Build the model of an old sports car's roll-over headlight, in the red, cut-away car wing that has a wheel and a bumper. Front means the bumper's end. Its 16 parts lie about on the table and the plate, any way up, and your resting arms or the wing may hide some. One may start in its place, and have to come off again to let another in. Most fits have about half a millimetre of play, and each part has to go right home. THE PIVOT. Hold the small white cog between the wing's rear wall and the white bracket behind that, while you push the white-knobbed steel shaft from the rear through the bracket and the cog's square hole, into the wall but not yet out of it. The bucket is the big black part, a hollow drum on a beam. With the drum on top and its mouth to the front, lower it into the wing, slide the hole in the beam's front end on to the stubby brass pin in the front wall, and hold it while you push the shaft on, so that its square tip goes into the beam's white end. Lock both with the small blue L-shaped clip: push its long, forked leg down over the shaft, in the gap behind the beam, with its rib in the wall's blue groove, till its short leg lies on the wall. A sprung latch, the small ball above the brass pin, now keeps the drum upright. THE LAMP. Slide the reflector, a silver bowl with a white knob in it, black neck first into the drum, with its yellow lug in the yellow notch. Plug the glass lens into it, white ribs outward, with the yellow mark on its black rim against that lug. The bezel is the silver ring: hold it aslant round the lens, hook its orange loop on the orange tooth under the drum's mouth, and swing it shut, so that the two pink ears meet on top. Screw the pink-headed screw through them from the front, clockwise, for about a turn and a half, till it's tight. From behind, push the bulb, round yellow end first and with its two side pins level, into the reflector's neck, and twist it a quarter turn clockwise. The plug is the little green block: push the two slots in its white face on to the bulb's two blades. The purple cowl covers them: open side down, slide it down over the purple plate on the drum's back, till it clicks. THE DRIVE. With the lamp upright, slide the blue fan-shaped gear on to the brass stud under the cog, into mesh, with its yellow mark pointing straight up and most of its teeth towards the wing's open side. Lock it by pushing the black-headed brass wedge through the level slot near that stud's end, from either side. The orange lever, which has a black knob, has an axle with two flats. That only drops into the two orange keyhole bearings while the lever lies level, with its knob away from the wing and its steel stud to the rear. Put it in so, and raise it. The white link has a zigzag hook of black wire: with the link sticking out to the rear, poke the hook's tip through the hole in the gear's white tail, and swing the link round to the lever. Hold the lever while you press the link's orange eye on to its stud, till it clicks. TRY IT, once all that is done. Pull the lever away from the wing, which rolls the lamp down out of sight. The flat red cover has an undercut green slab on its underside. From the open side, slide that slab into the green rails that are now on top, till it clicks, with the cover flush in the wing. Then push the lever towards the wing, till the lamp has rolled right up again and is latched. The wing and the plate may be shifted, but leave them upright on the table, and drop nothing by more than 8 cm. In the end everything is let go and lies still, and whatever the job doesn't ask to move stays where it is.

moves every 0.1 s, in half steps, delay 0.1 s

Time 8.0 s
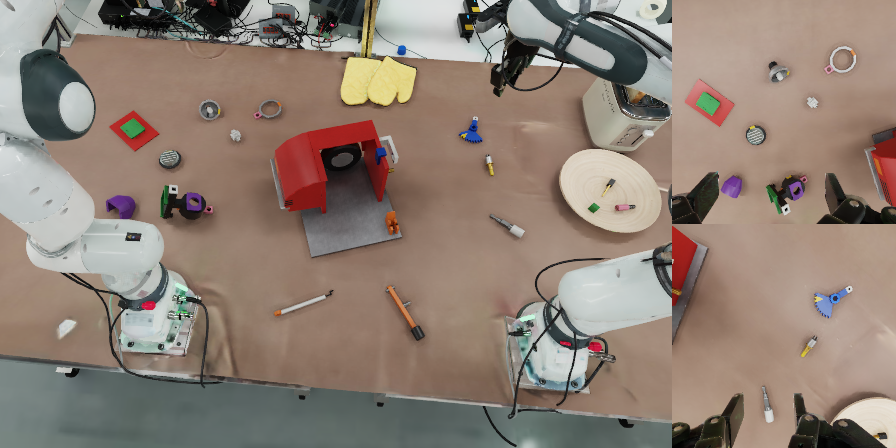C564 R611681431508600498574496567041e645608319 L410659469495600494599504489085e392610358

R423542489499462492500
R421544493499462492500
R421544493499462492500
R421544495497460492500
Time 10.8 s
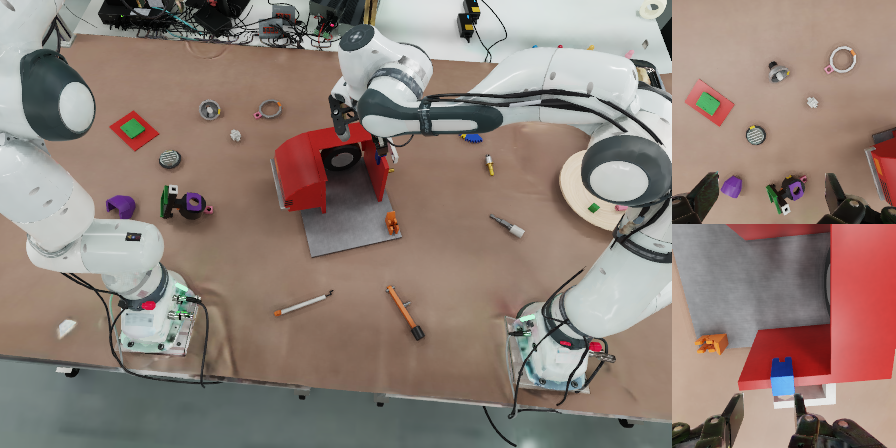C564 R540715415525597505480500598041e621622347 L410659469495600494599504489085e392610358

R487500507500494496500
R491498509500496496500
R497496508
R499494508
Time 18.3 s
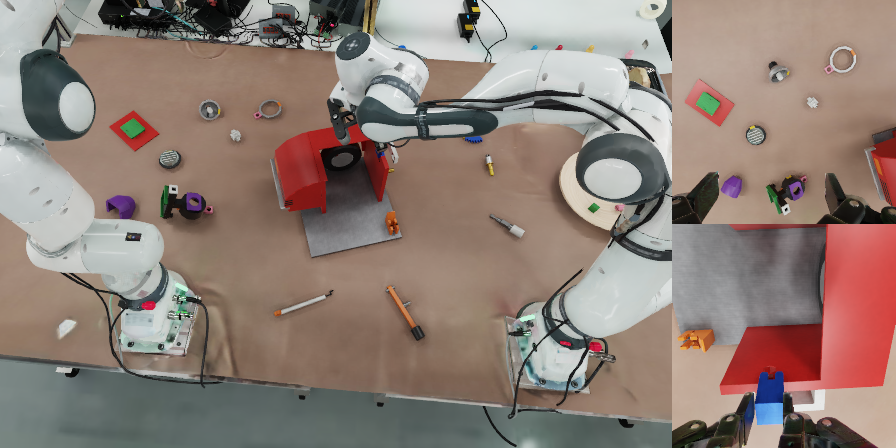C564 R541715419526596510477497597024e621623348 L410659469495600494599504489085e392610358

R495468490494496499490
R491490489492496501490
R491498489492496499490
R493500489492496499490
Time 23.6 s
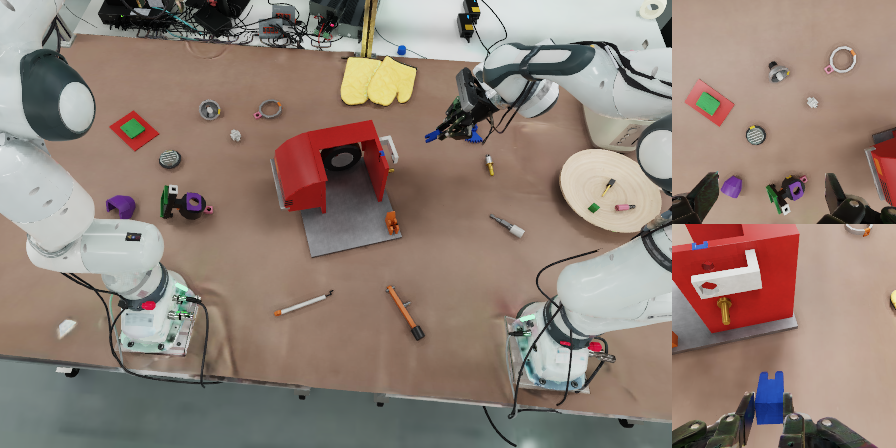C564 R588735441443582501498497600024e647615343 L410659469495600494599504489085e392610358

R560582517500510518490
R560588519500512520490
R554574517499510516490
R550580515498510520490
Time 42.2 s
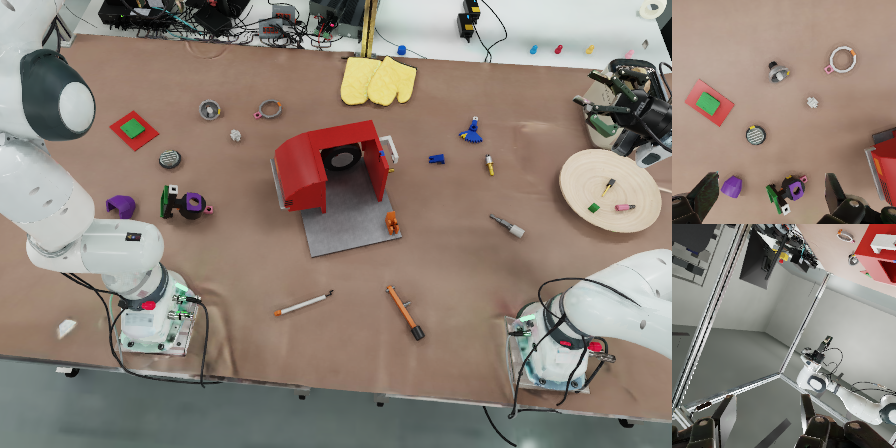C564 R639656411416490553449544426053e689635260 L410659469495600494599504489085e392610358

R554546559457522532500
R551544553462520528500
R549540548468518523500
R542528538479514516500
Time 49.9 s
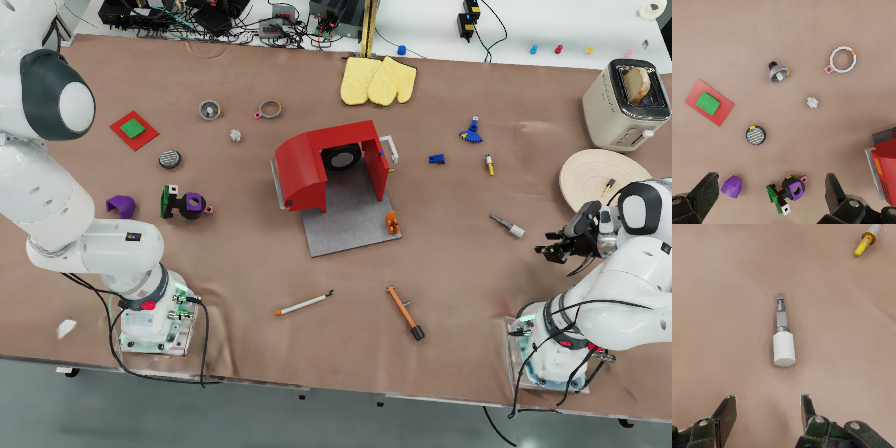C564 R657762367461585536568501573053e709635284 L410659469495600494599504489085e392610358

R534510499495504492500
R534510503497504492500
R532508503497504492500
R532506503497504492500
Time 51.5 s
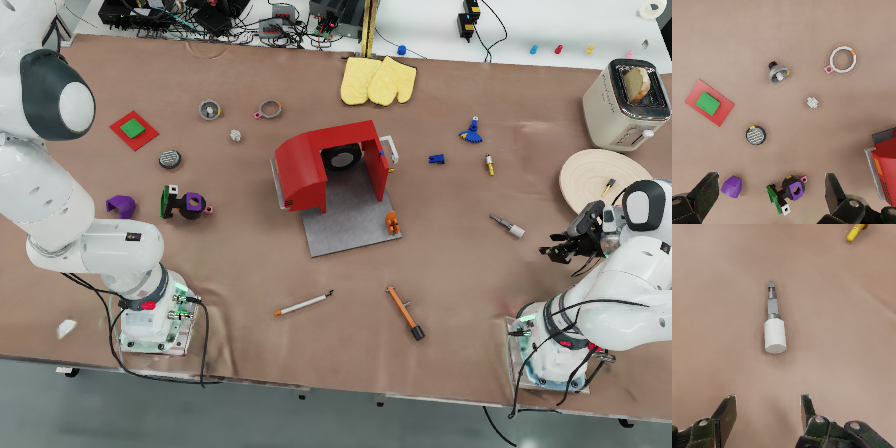C564 R661763366464587534570501572053e706632286 L410659469495600494599504489085e392610358

hold
hold
hold
hold
hold
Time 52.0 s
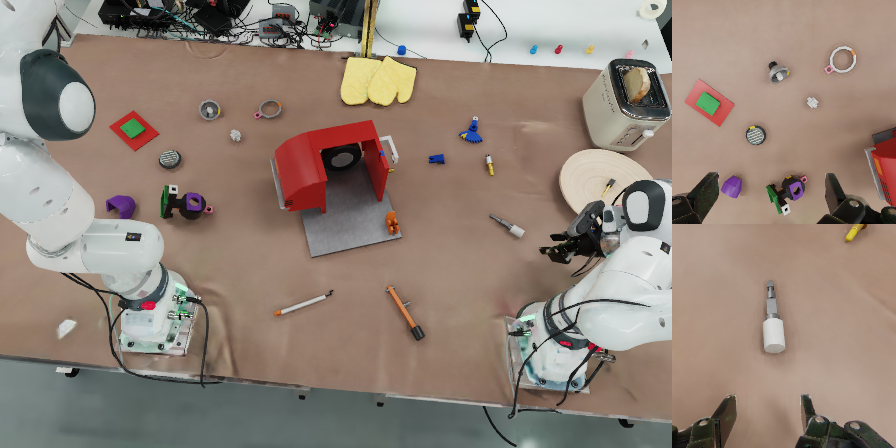C564 R661763366464587535570500571053e706631287 L410659469495600494599504489085e392610358

hold
hold
hold
hold
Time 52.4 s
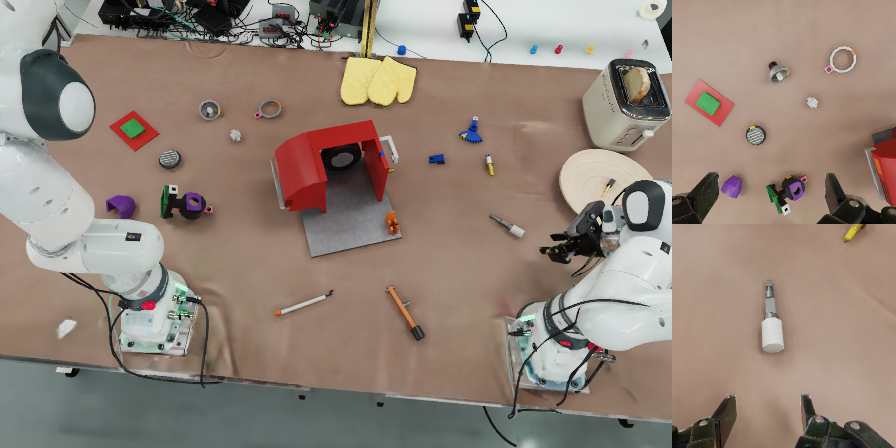C564 R661764366464587535570500571053e706631287 L410659469495600494599504489085e392610358

hold
R492502505505500506488
R487504511509498509488
R478508522516498519489
R469510531523496526500
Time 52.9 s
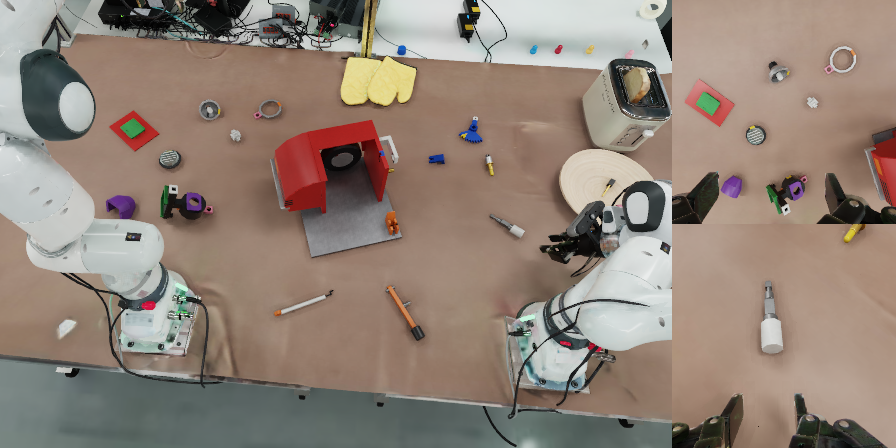C564 R661764367464586536570499571041e707633286 L410659469495600494599504489085e392610358

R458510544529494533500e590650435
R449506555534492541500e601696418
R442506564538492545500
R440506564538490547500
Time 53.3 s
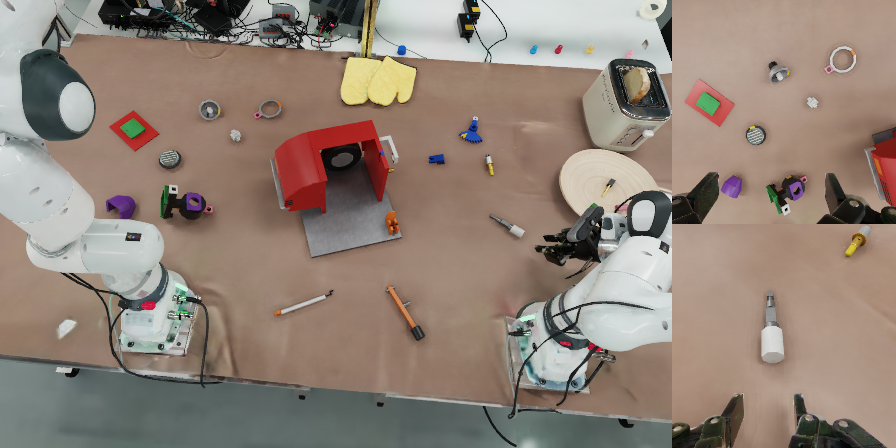C564 R659767369456579543569499572041e713643282 L410659469495600494599504489085e392610358

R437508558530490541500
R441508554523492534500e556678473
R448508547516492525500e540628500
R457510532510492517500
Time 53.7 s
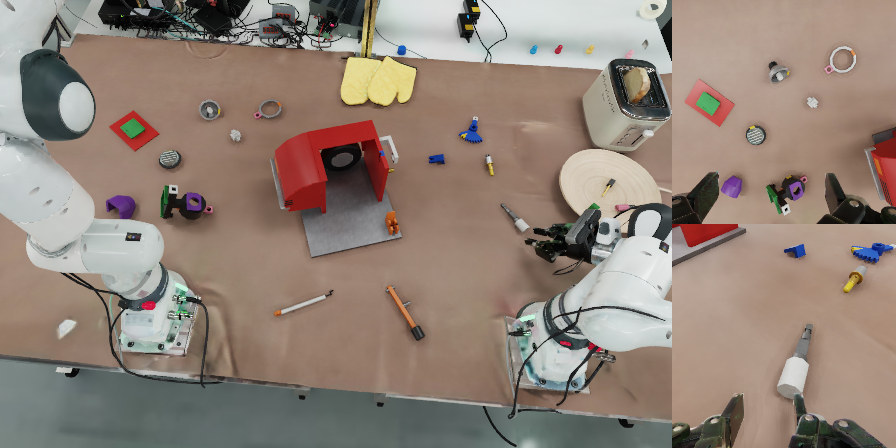C564 R653769376444564553568499573041e722665274 L410659469495600494599504489085e392610358

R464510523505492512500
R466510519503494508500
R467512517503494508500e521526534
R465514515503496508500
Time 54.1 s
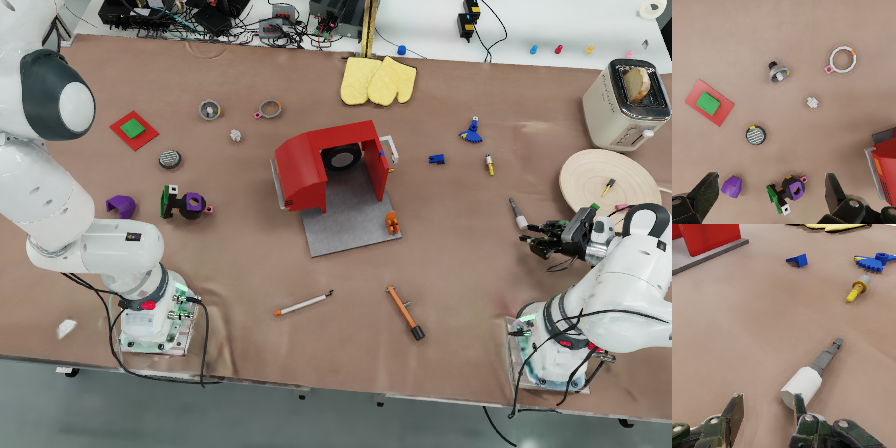C564 R650770380441561554567499574041e725671277 L410659469495600494599504489085e392610358

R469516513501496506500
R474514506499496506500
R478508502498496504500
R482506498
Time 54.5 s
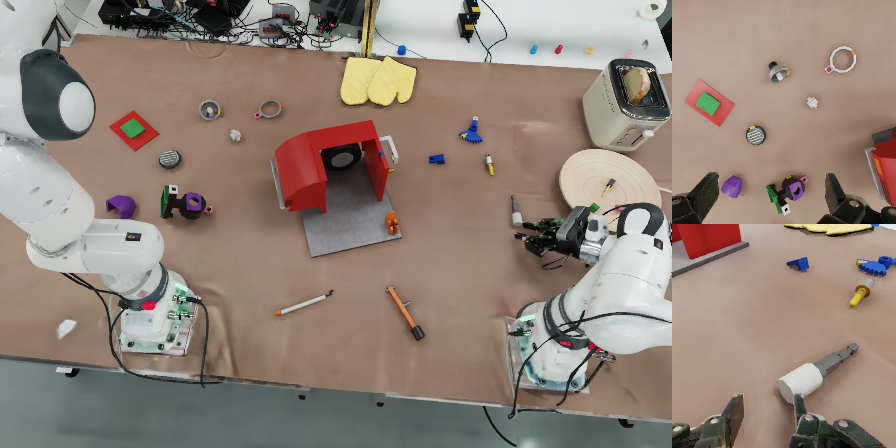C564 R648772382441560554567499575041e726672280 L410659469495600494599504489085e392610358

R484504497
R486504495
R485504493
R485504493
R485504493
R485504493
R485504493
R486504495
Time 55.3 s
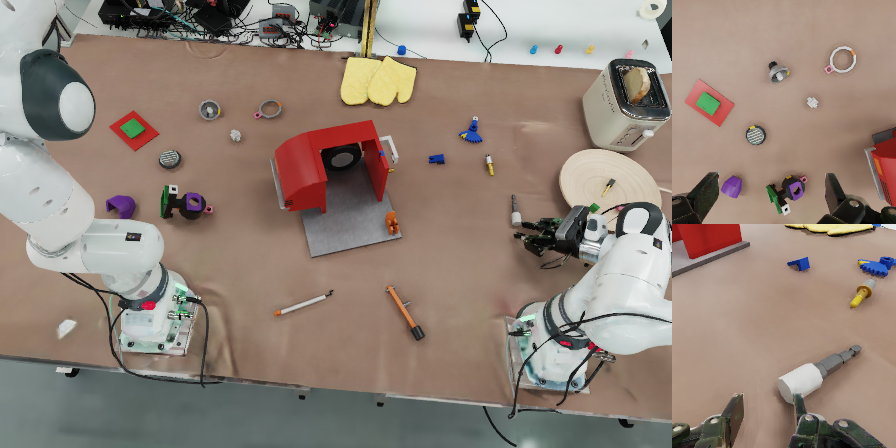C564 R648772382440560554566499575041e727672281 L410659469495600494599504489085e392610358

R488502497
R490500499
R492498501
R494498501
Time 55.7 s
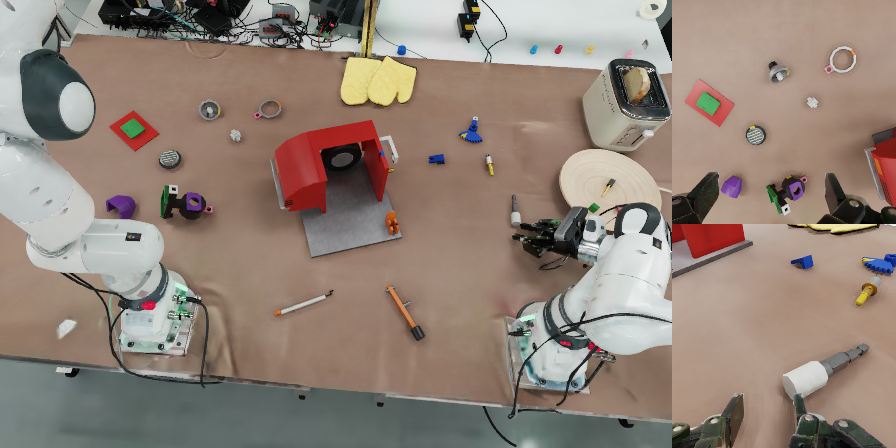C564 R647772381440560553566500575041e727672282 L410659469495600494599504489085e392610358

R494498501
R494498501
R494498501
R494498503
R494498503
R494498503
R496498502
R496498502
R496498502
R498486500
R500472498
R504452496
R509434493
R514430497507494491512
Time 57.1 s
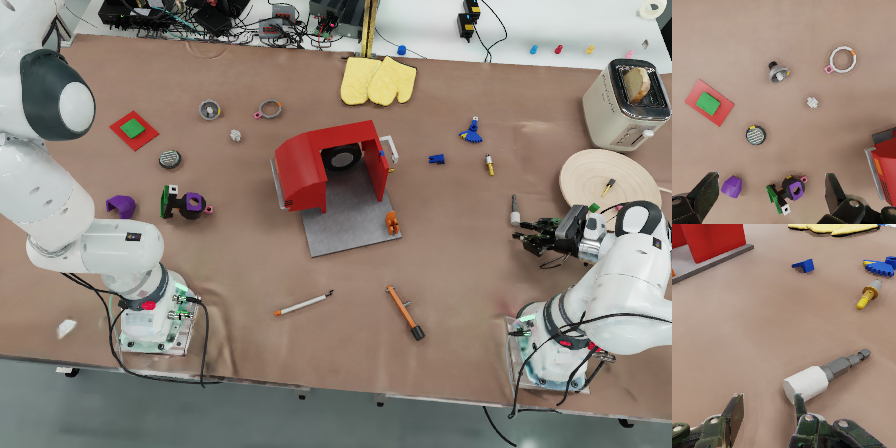C564 R646770382439559552566501576041e727671282 L410659469495600494599504489085e392610358

R514436499512490481512
R509450505517484468511
R505462508518478460500
R503476512520474452500
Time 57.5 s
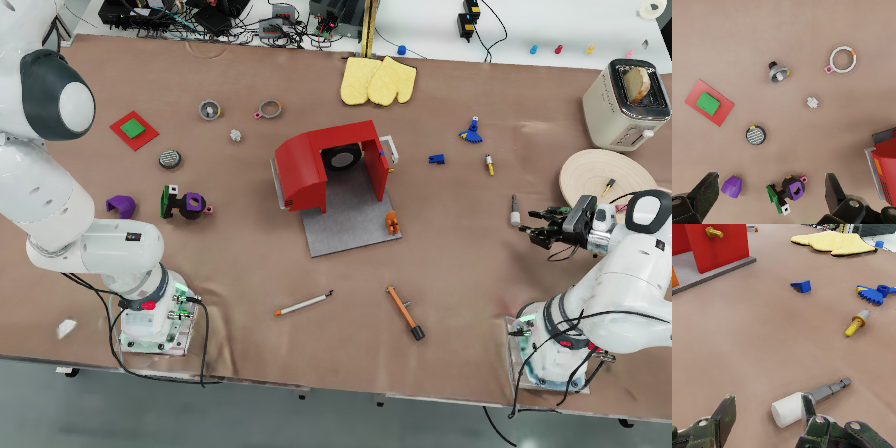C564 R648760385440559554562491578053e725667280 L410659469495600494599504489085e392610358

R505486514519472448500
R503496514519468446500
R505500514519466446500
R507502515519466448500
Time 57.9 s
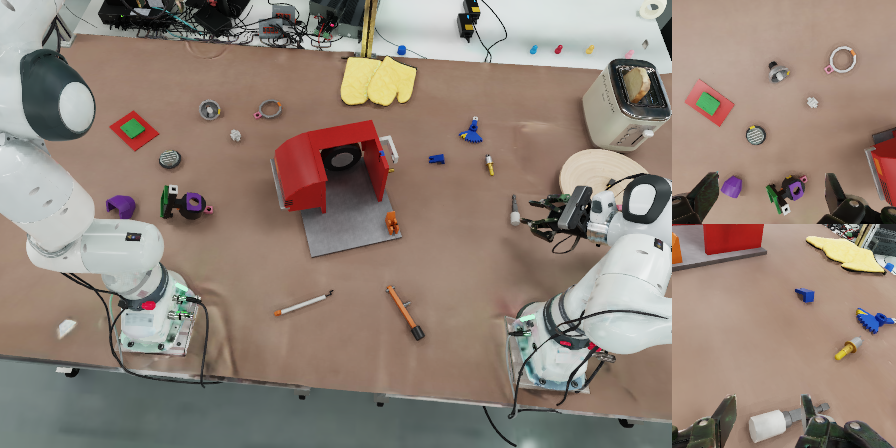C564 R647755389445564554548471583053e721653286 L410659469495600494599504489085e392610358

R510502517521466448500
R510500519521464450500
R512500519523464450500e435406554
R512500519522462452500
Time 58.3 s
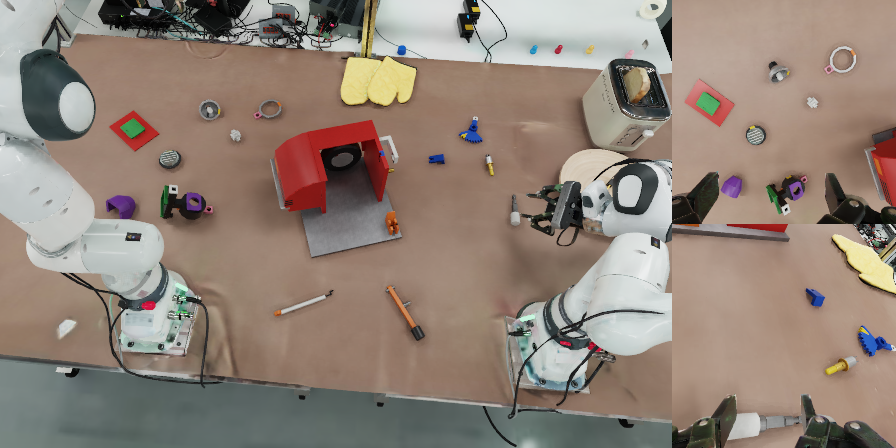C564 R647753393451569553525453584053e715639295 L410659469495600494599504489085e392610358

R512498521522464454500
R517496527522466456500
R515490531524466458500
R515492531524464458500
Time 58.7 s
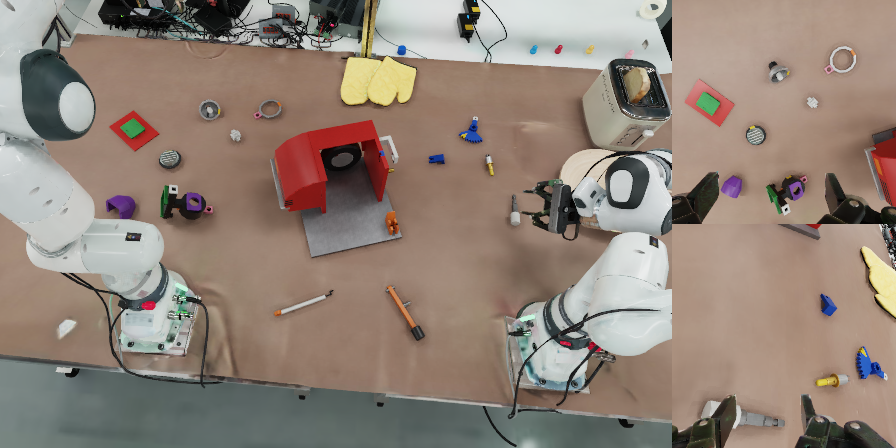C564 R646752396456572554496439579053e708630301 L410659469495600494599504489085e392610358

R515494529522462458500
R515496527522460458500
R513494527522458458500
R513494529524458460500
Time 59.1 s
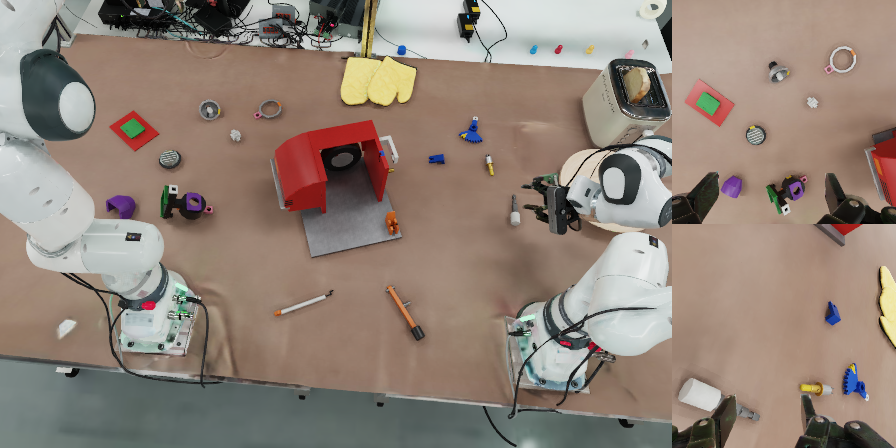C564 R646750399458573554474434570053e703625303 L410659469495600494599504489085e392610358

R513492529524458460500
R513494527525458462500
R512494525525458462500
R512494525523456462500
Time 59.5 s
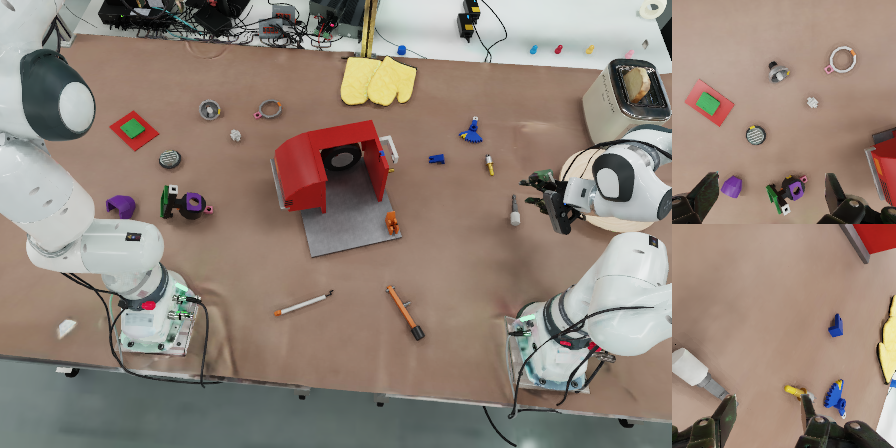C564 R646748403460574555447433551053e699622305 L410659469495600494599504489085e392610358

R510494523523456464500e483488514
R510494521523456464500
R508492521523456466500
R510490523523454466500e513508507
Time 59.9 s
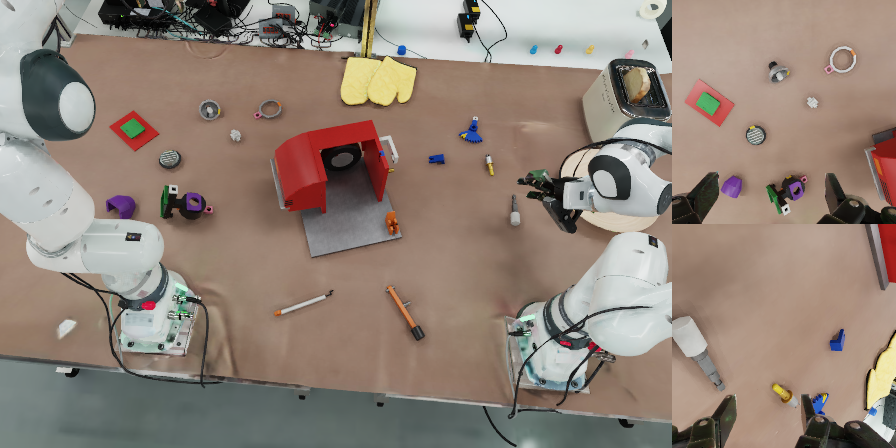C564 R646747405460574554429437533053e698621306 L410659469495600494599504489085e392610358

R510490523523454466500e527518508
R508488521521454468500
R508486523521454472500
R506482524522454476500
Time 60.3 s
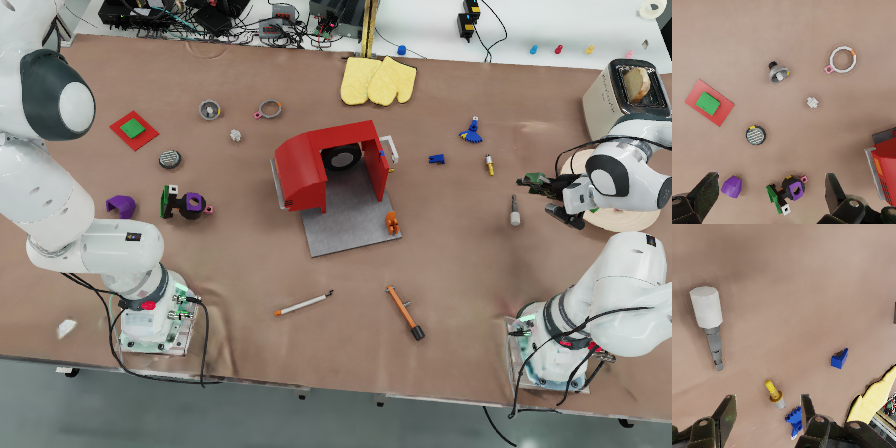C564 R647748407460576552413451506053e700623309 L410659469495600494599504489085e392610358

R500478524522452478500
R498476522524452482500
R496476522525452484500
R496478520525452486500
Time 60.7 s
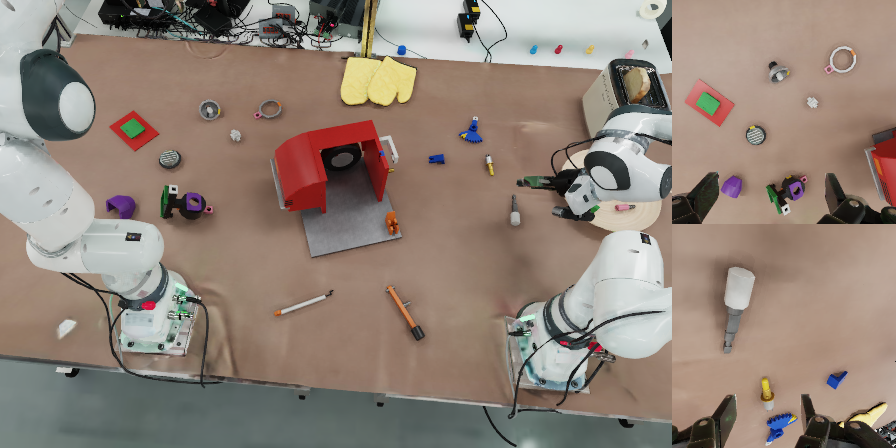C564 R647747408459577548409465479053e710632311 L410659469495600494599504489085e392610358

R496480520523452486500
R498480522523452486500e575608511
R498482522523452486500e558592515
R502484520521454484500
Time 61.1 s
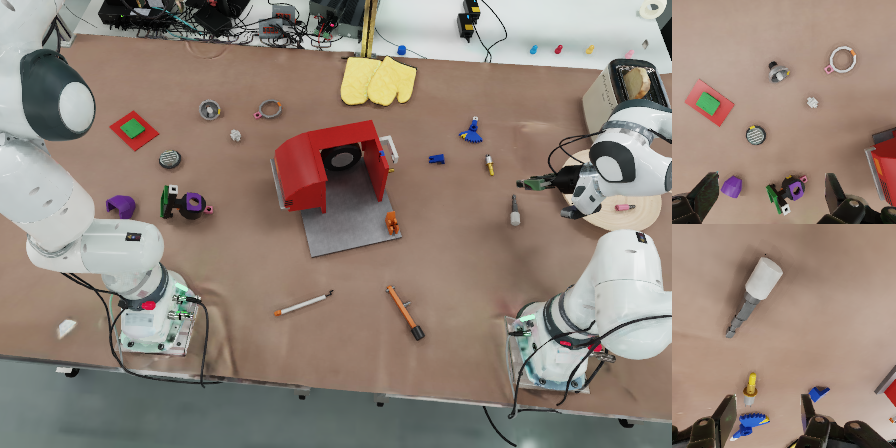C564 R646746408455577545414475456053e720644312 L410659469495600494599504489085e392610358

R506486518518454482500
R501486514517452484500
R499486512517452484500
R503490512517452484500e499504532
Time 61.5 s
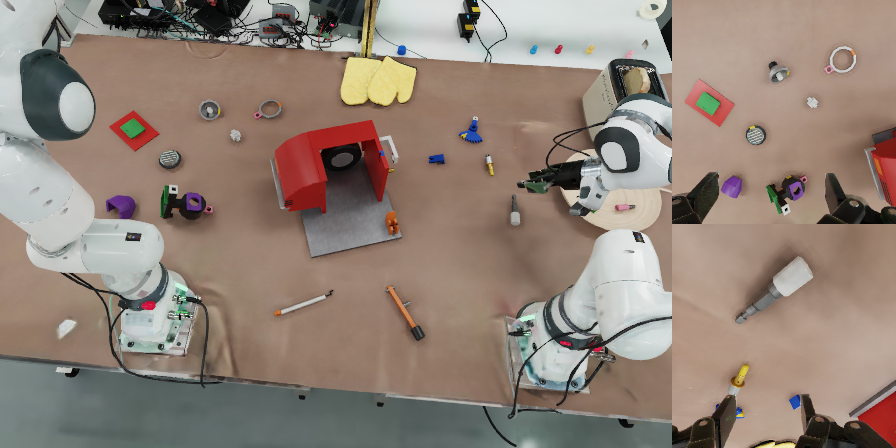C564 R645745409452577541426489434053e723650315 L410659469495600494599504489085e392610358

R507492511516452482500e489488533
R513494509514452481500
R519498508514452477500
R523502506512452475500
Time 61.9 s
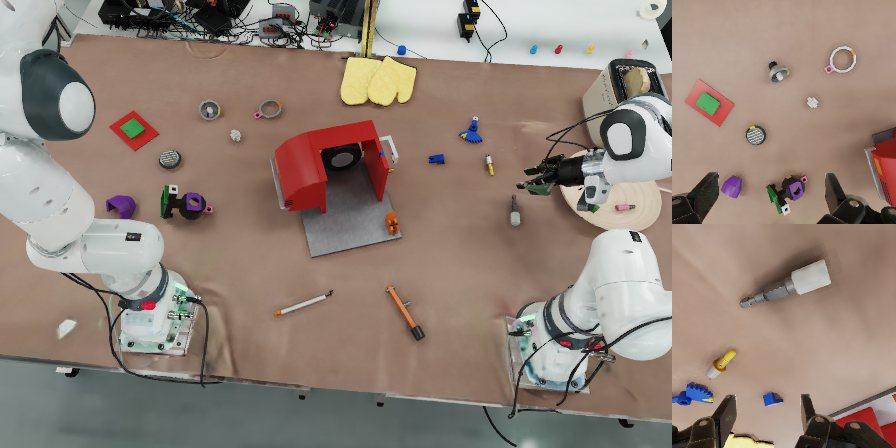C564 R643744409445576534446499416053e723651319 L410659469495600494599504489085e392610358

R523502506512452473500
R526506504511452471500
R530506503511452469500
R530506501511452467500
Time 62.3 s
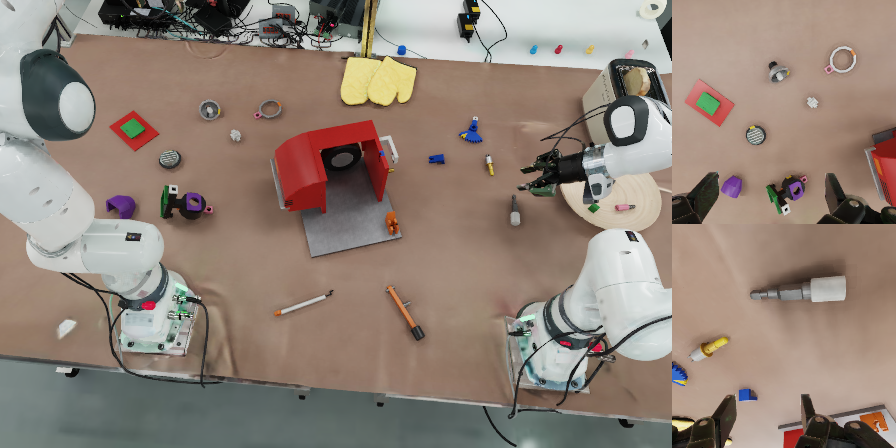C564 R642744408442577526469509405053e719645326 L410659469495600494599504489085e392610358

R532510499515454464500
R534508501511468469500
R526502502506482475500
R520498502503492486500
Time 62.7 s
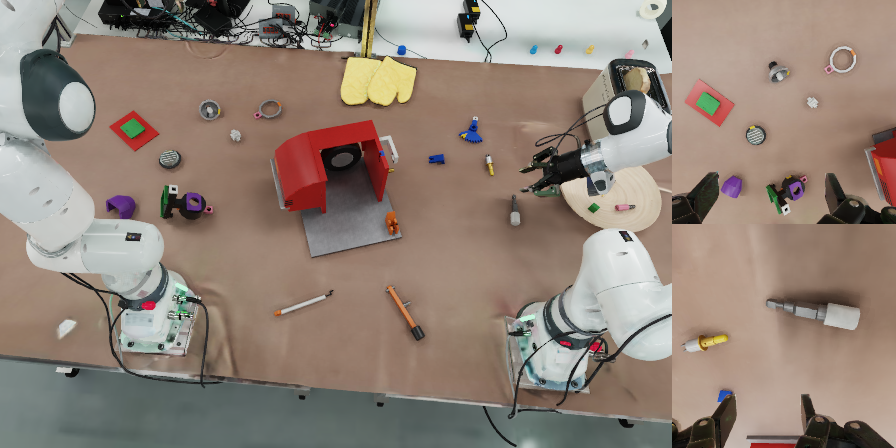C564 R644745408447582520493519402053e709636332 L410659469495600494599504489085e392610358

R516496501499498492500
R516496501
R514496501
R514496501
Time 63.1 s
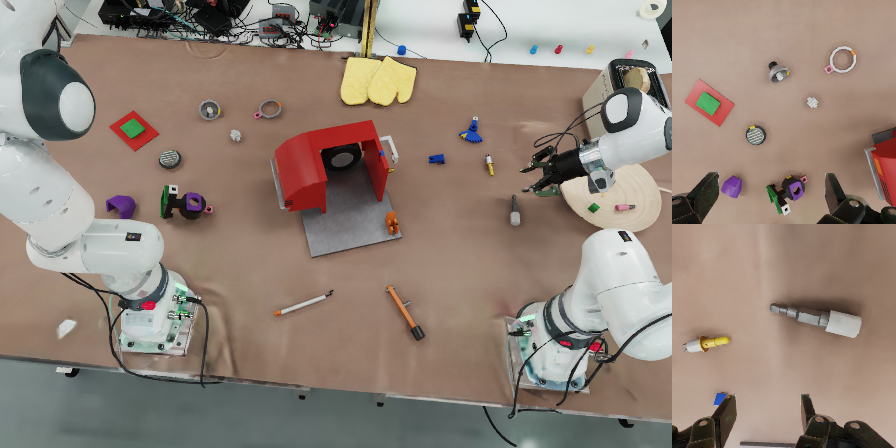C564 R644746407449584519495519402053e707634333 L410659469495600494599504489085e392610358

R512496501
R512494501
R512494501
R512494501
R512494503
R512494501
R510494501
R510494499
R508494499
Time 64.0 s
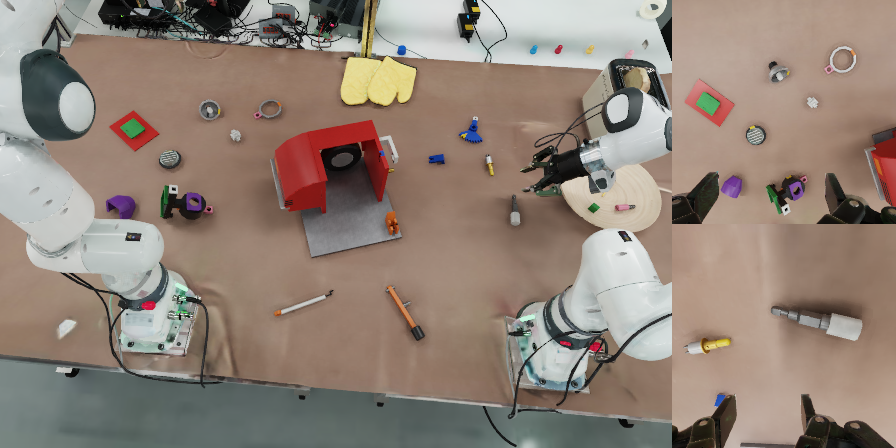C564 R645746408449584519495520402053e707634333 L410659469495600494599504489085e392610358

R508494499
R508494499
R508494499
R508494499
R508494497
R504494498
R500496498
R496496498
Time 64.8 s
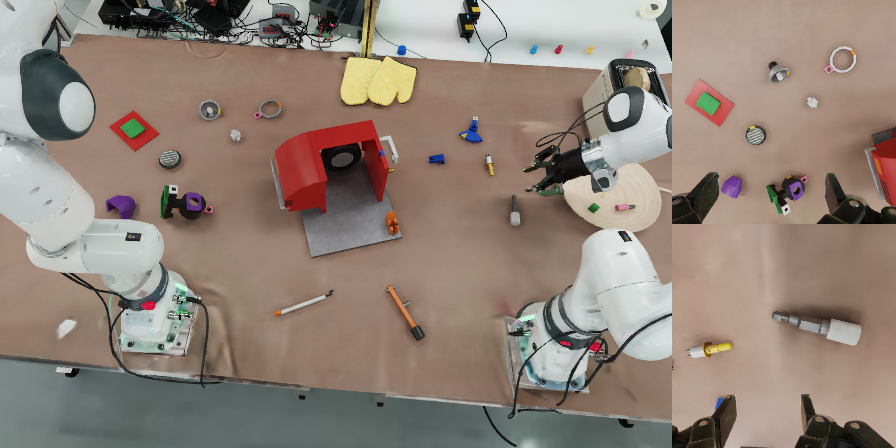C564 R646745408450585519495520402053e706633333 L410659469495600494599504489085e392610358

R494496499
R494496499e500500500
R498498500500500500500e500500500
R500500500e500500500
Re500500500
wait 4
R502500502e500500498
R509498507504502498500e500498496
R518498518507502493500e497494490
R531496529515504489500e496490482
R548492546523506484500e494484474
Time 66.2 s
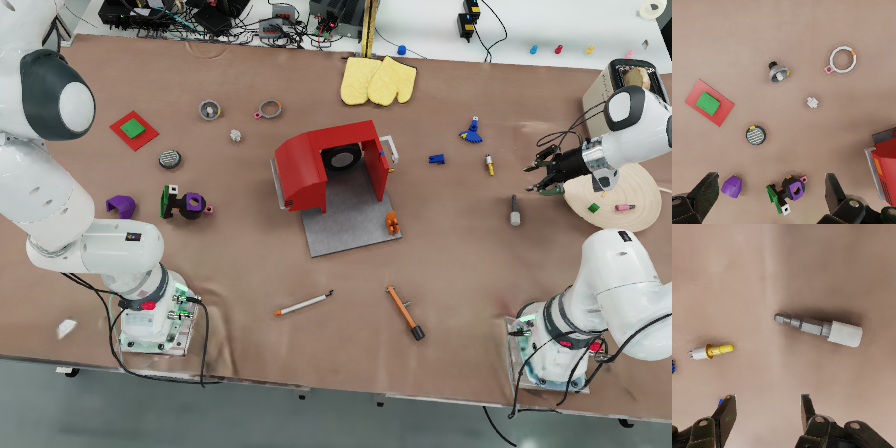C564 R647745409451585520495521402053e706632332 L410659469495600494599504489085e392610358

R566488560530508477500e491478465
R585484570535508471500e488474457
R592474580541508468500e485472451
R595462588545508468500e481468448
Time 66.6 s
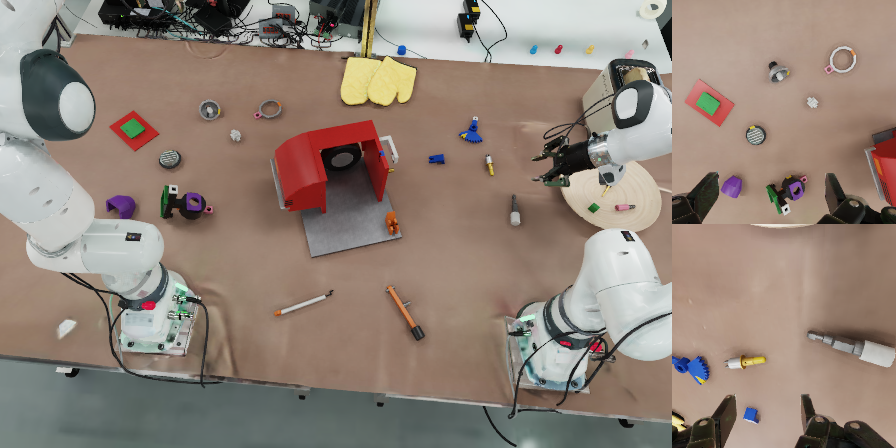C564 R655742417458585532494532406053e705630329 L410659469495600494599504489085e392610358

R593448594549506467500e477464444
R593432598553504467500e470462440
R588414602557500467500e466460439
R578396603561498466500e460458435
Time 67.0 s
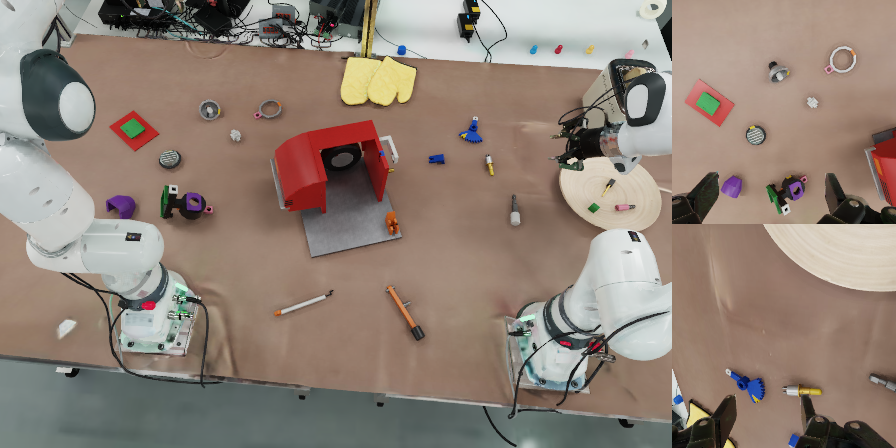C564 R667734431471580553497554416053e703626322 L410659469495600494599504489085e392610358

R566380600561492468500e454458436
R545366596560486470500e448458437
R522356586558478471500e442458441
R491352577554470473500e437458444
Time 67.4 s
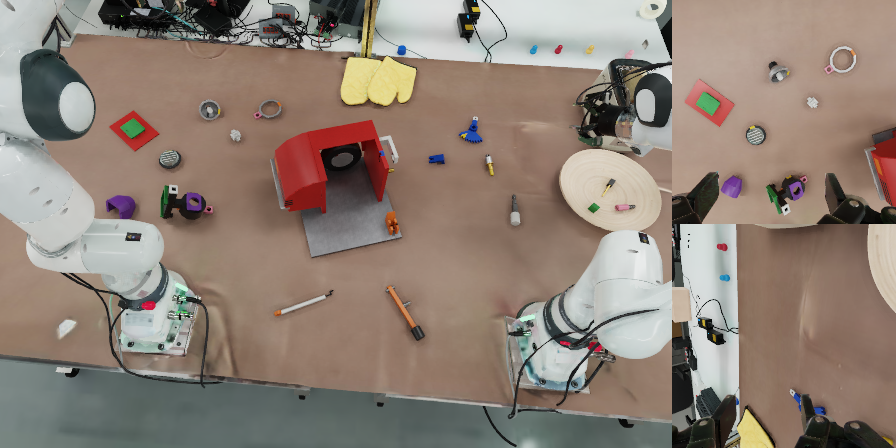C564 R679713449481562576510578438053e697620313 L410659469495600494599504489085e392610358

R466356563550464473500e431460448
R444368549542458474500e429462452
R423384533534452475500e426464459
R401408515522446474500e424466461
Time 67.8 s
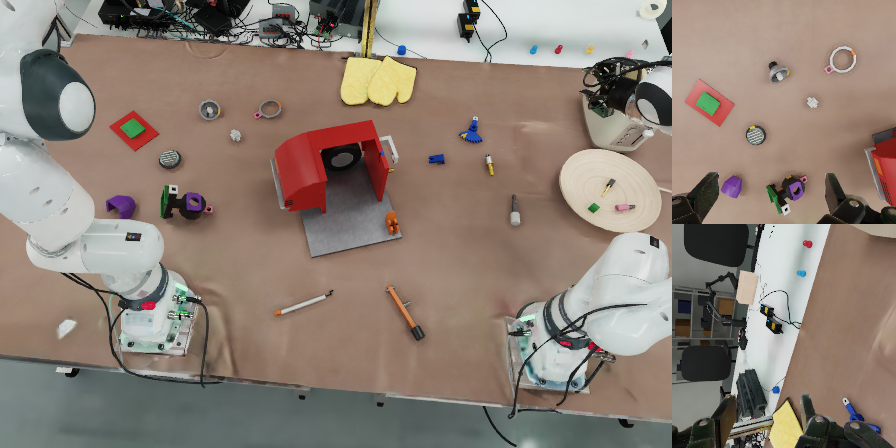C564 R674695457475547585527587459053e689616307 L410659469495600494599504489085e392610358

R383436495512442473500e423470467
R371470476499438472500e423472473
R370502458489438471500e424476479
R374532439479440470500e426478483
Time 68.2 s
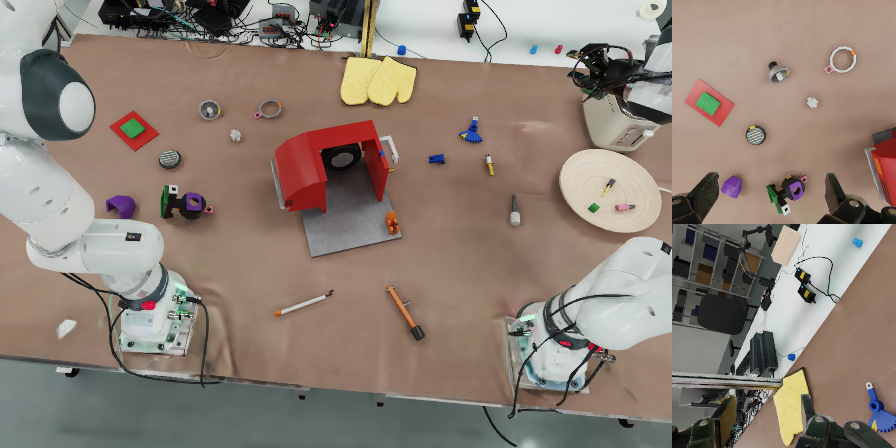C564 R657685458458545579546585476053e679612303 L410659469495600494599504489085e392610358

R386560422471442467500e431482488
R401582407462446463500e435486492
R420598393456450462500e439488496
R441610383450456460500e444490497
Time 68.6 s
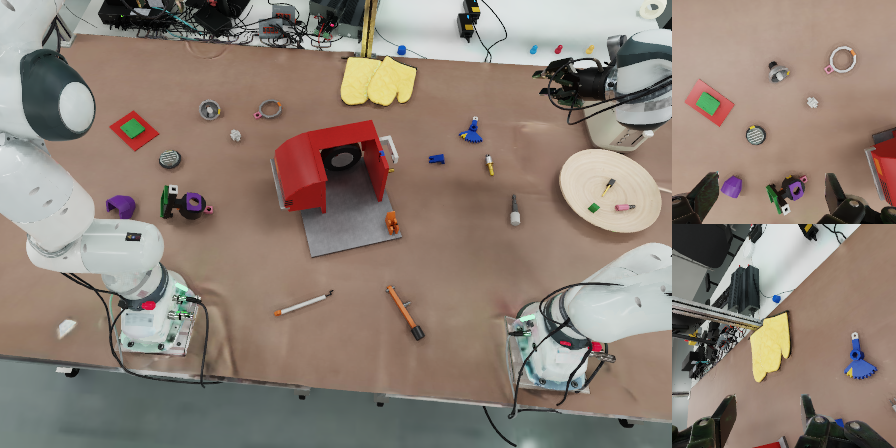C564 R638698446446565553566572480053e667609303 L410659469495600494599504489085e392610358

R464616373448460459500e448492501
R488616367446466457500e452494502
R510610365446470455500e456496502
R527602363445474453500e460496504
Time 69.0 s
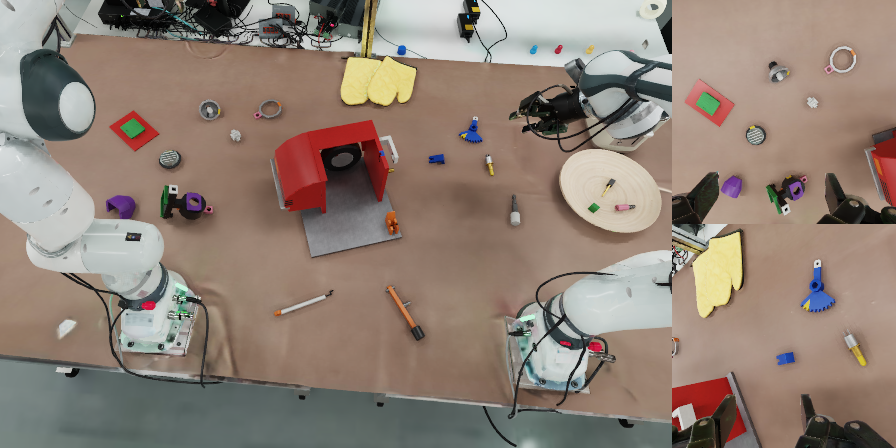C564 R632717427452585522582553476053e660607306 L410659469495600494599504489085e392610358

R544590367449478452500e464498503
R557578374452480454500e468498503
R565564383458484454500e472498503
R570550393462486455500e476500500
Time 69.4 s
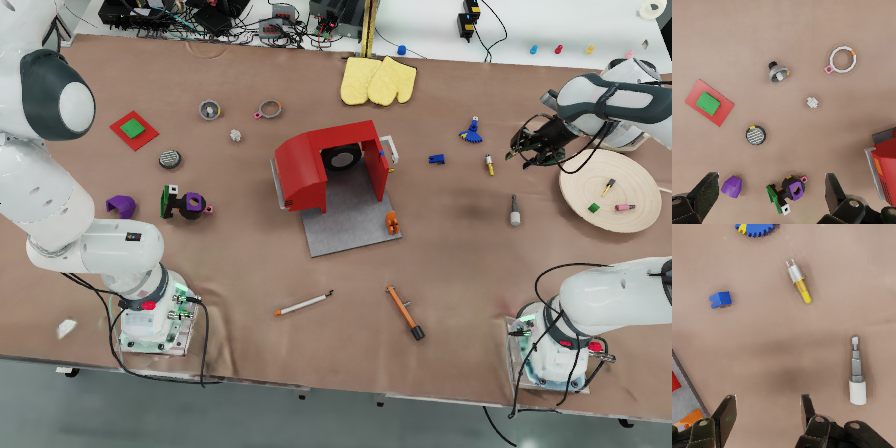C564 R636732407467594494592530474053e655607309 L410659469495600494599504489085e392610358

R572538407466488457500e480500498
R569526421472488460500e484500496
R564514436479490464500e485500493
R558506452485492469500e489500491
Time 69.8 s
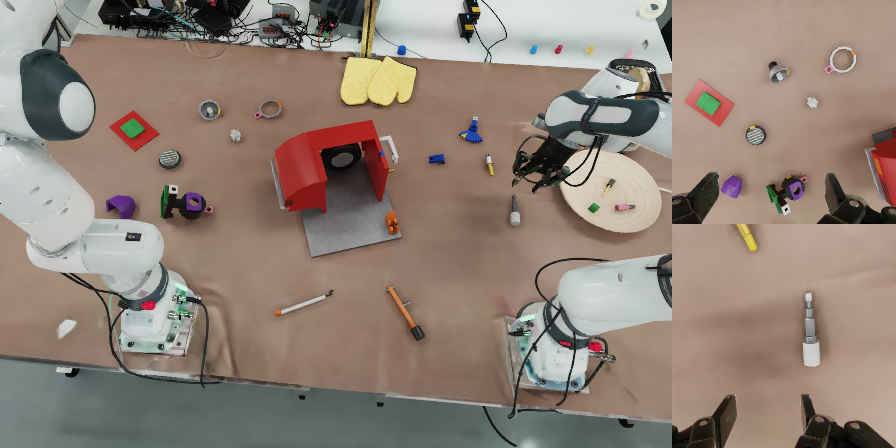C564 R641739395479595478596515475053e652607311 L410659469495600494599504489085e392610358

R551498469489494473500e491500487
R543490482496494478500e495500484
R537486493498496480500
R536486497500496482500
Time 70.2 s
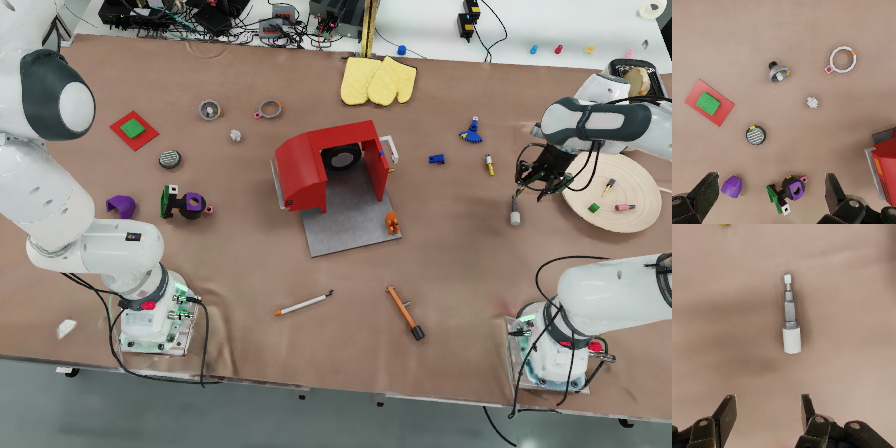C564 R644741391485595472597508476053e651607312 L410659469495600494599504489085e392610358

R534484499500496482500
R534484499501494484500
R534484499501494484500
R534484499503494484500
R534484499503494484500
R534484499503494484500
R534484499503494484500
R534484499503494484500
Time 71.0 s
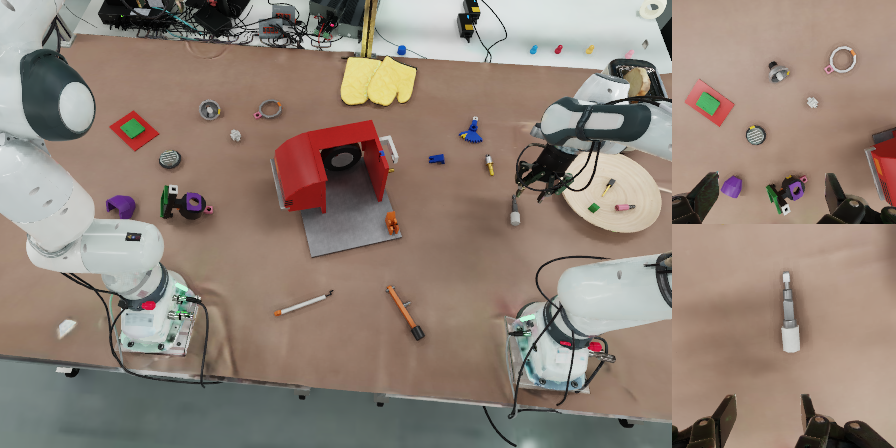C564 R644741390486595471597507476053e651607312 L410659469495600494599504489085e392610358

R530484499503496486500
R522484500503496488500
R514484501501496492500
R510484501501496494500
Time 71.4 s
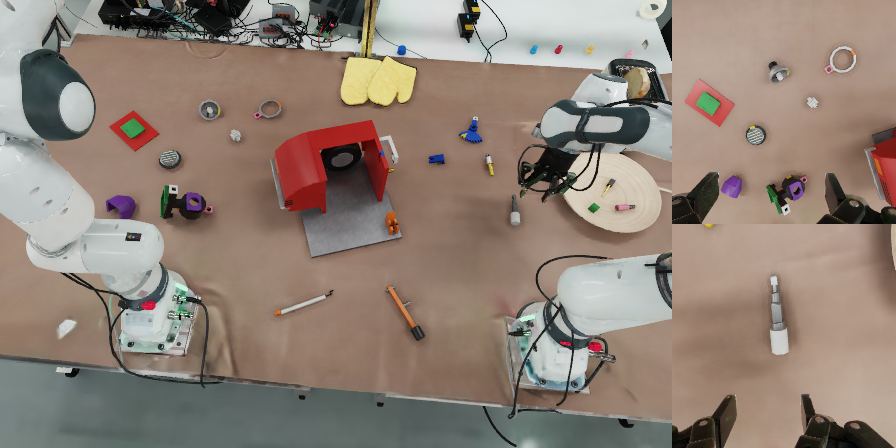C564 R647741390490595471597503476053e651607312 L410659469495600494599504489085e392610358

R510484501
R510486501
R512486499
R508488499
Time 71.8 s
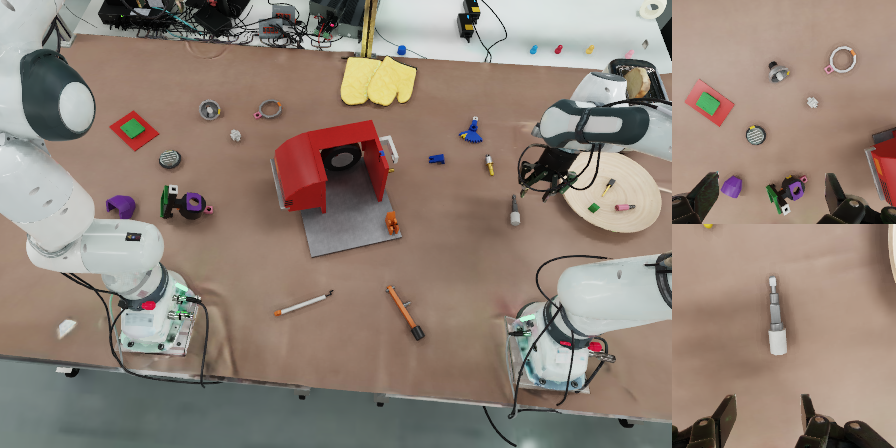C564 R647741390491595471597502477053e651607311 L410659469495600494599504489085e392610358

R508488497
R506490497
R506490497
R506490499
R506490499
R506490499
R506490497
R506490497
R504490498
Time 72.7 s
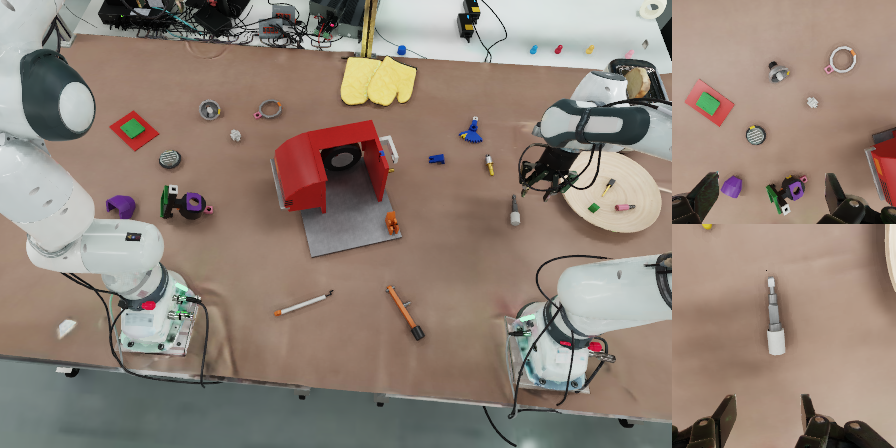C564 R647740390492595471597502478053e651607311 L410659469495600494599504489085e392610358

R504492498
R504494498
R504496500
hold
